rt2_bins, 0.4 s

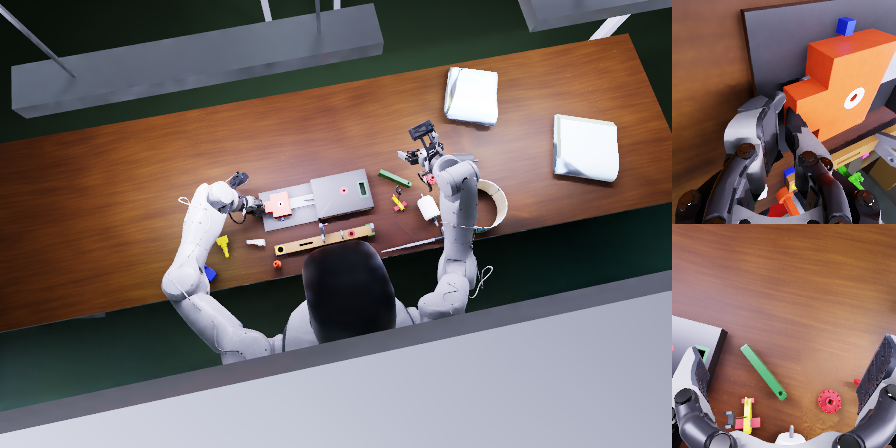R 557 -340 245, 78 23 -59, 28 -96 0, 121. L 505 215 33, 1 -48 -88, 2 -88 48, 0. Camera 63 16 1425, 23 -4 -97, -20 -98 -1

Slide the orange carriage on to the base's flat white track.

0 128 128 128 128 128 128 0 129 97 128 128 128 128 255
